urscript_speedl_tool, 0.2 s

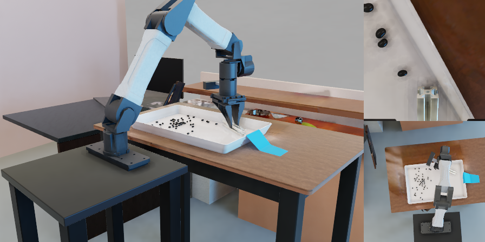R 165 313 1051, 2 100 0, 94 -2 34, 17. Camera 336, 0 28 96, 100 0 0

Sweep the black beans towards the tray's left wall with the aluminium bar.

speedl(in_tool([0.097, -0.088, -0.025, -0.06, 0.05, 0.39]), a=5)
rq_move(255)
